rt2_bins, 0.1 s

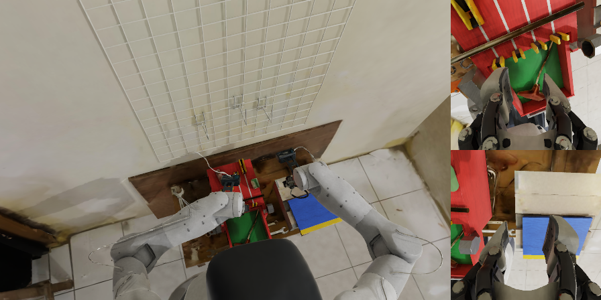R 480 -210 220, 25 8 -96, 33 -94 1, 46. L 370 1 217, 18 -20 -96, -5 -98 20, 41. Camera 54 43 1481, 41 1 -91, 0 -100 -1

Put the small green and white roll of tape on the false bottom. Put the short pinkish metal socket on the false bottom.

0 128 138 127 128 129 128 163 136 132 130 129 126 136 173
